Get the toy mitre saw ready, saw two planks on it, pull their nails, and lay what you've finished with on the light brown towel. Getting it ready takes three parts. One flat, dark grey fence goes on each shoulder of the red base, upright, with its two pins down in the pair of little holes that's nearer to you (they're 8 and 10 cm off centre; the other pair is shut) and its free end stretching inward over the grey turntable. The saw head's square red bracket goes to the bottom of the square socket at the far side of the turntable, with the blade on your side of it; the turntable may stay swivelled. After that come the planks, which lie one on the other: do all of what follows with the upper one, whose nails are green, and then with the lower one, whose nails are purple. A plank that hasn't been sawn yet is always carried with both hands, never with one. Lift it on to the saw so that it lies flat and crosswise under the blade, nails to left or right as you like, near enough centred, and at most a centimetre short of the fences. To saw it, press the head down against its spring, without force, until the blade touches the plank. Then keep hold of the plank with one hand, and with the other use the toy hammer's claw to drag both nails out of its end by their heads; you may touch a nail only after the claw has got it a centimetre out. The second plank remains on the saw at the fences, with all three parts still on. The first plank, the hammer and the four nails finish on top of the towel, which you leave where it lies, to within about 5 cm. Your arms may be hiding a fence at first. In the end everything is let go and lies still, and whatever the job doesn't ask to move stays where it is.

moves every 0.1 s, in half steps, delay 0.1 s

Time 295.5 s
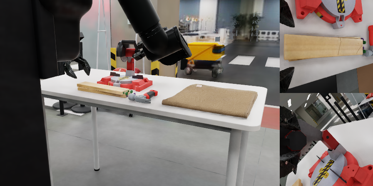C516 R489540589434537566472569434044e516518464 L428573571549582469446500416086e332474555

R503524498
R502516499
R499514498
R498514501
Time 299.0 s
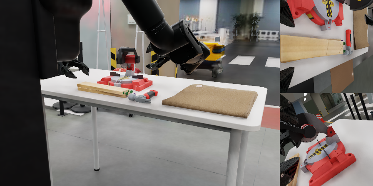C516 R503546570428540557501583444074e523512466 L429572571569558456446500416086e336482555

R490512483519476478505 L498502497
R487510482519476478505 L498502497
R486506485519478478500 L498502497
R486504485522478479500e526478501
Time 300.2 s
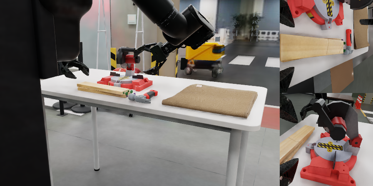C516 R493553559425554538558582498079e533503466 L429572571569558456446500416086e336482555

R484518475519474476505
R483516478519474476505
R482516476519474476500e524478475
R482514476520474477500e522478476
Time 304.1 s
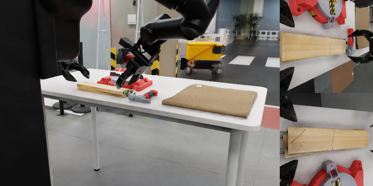C516 R477577540452582531554500584084e543495449 L429576570569557456446500416086e338484555

R500516500 L501518502
R499512498 L500514500
R499504498500500500460 L503508500500500500460
R498500501500500500460 L501502502500500500460
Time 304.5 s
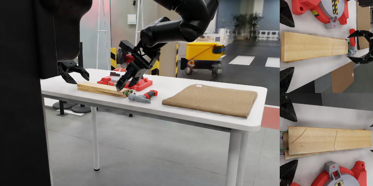C516 R477580540452582531554500584082e542496449 L429579570570557457447500415083e339486555

R498500501500500500460 L503502500500500500460
R500500500500500500460 L503500500500500500460
R500500500500500500460 L503500500500500500460
R500500500500500500460 L503500500500500500460
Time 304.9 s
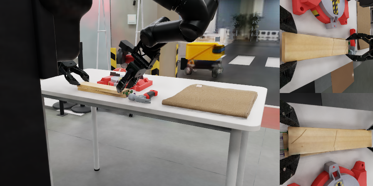C516 R477580540452582531554500584061e542496449 L429579570570557457447500415061e339486555

R500500500500500500460 L503500500500500500460
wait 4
R500472500 L500474500
R500446500 L500448500
R510440520 L510440513
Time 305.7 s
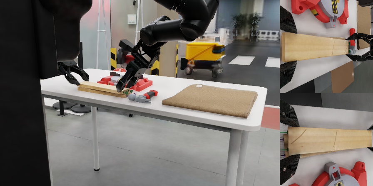C516 R477577539453583530555501584061e543495449 L429576570569557456447499415061e338485555

R521452532503498500490 L521450524
R536474548503496500490 L530472537502496499490
R544488559503494500490 L538488544502494499490
R539496553 L534496539
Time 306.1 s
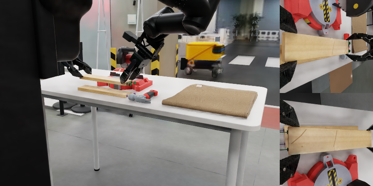C516 R482570545451582530553500585061e544492452 L433569575570557458449499414061e338482556

R538498551502496499490 L534496542502496499490
R543498558502494499490 L537498547500494500490
R539498553 L533498540
R537498552500496500490 L533496540502496499490
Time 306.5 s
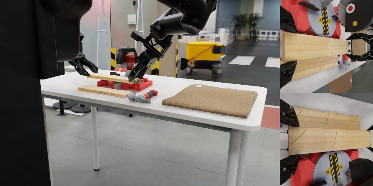C516 R490570555451582528550500587061e543492459 L440569583571558460452500413061e344484559

R537498552 L533498540502496499490
R537496550502496499490e486508535 L532496539502496499490
R522496533e488508521 L521496524
R513500528 L514500522e520516500
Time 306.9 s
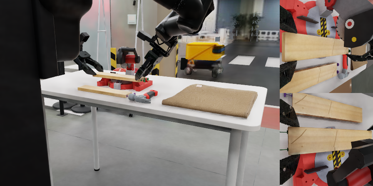C516 R497571563450583527547500588061e541492466 L446569590573558463454500411061e351487562

R512504526 L512504523e523520500
R515502526 L514502522
R510500523 L510502517
R509500518 L508502514
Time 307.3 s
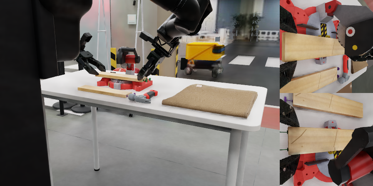C516 R500572568450582527547500588061e540493469 L449570594573558463454500411061e355489562

R505500514 L506500508
R504500512 L505502506
R505502514 L504504509
R506504515 L506506511
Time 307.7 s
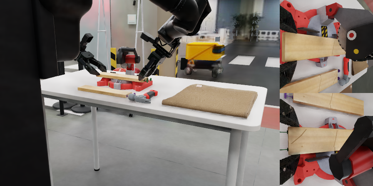C516 R501573570450583527547500588061e539493471 L450571596573558463454500411061e358491563

R505504514 L504506509
R502502509 L502502503
R501500504
hold
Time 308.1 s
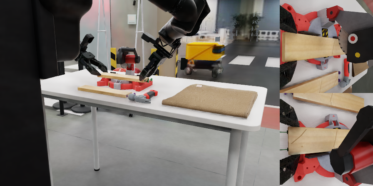C516 R502573571450582527547499588061e538493472 L451572598573558463454500411061e361492563

hold
R500500503500500500524
R500500503500500500524
R500500503500500500522
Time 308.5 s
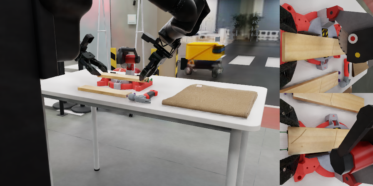C516 R502573572450582527547500588067e538493473 L451572598573557463454500411061e361492563

R500498500500500500511 L498500504
R500498500 L498500504
hold
hold
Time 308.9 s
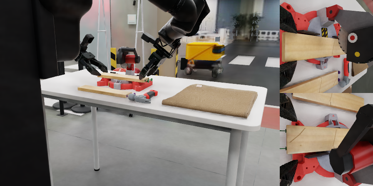C516 R501573572450582527547500588084e538493473 L451572598573557463454500411061e361492563

hold
R501470502
R501442502
R499414506501500502494
R498404507501500502494
R494392512502500499485
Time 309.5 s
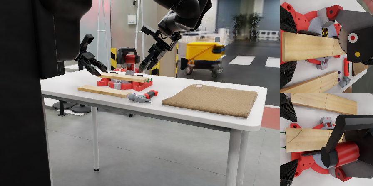C516 R501562572450582526547501588082e540489472 L451572598573557463454500411061e361492563

R492386516502502499488
R490380517503502500481
R491382514503502500486
R491382514502502499481e504468522
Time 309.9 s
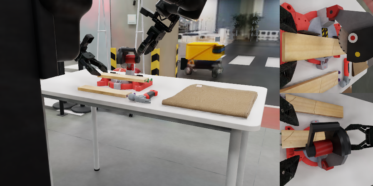C516 R499541574450582527548501587065e543482475 L451572598573557463454500411061e361492563

R491382514502500499486e500466527
R476398528503502500476
R469416538503504500481
R454450549501504502464
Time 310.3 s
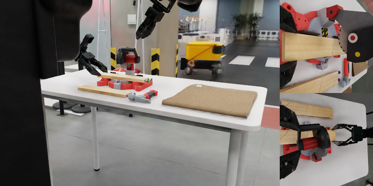C516 R497520578451583529550500586043e542475481 L451572598573557463454500411061e361492563

R452476556501504502472
R455492551500504500480
R459514545500506500481
R460530547500506500486
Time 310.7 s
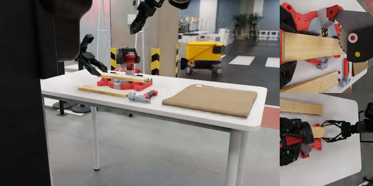C516 R488516588452582531553499585010e536473491 L451572598573557463454500411061e361492563

R465538536498506501492
R472544523
R481546514498504501500
R483544508
